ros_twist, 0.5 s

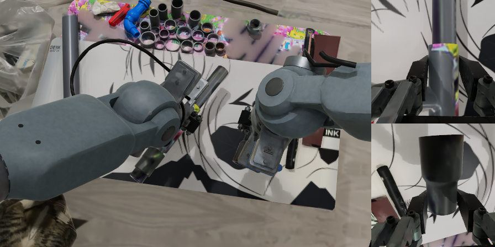R 447 -157 87, 18 0 -98, 56 82 10, 34. L 531 -47 56, 30 -29 -91, -76 -65 -4, 33. Camera 171 41 1043, 32 -7 -94, -22 -97 0

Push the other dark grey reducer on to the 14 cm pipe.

right_twist: {linear: {x: 0.036, y: -0.002, z: 0.042}, angular: {x: -0.29, y: -0.11, z: 0.64}}
right_gripper: {position: 0.000}
left_twist: {linear: {x: 0.000, y: 0.000, z: 0.000}, angular: {x: 0.00, y: 0.00, z: 0.00}}
left_gripper: {position: 0.000}
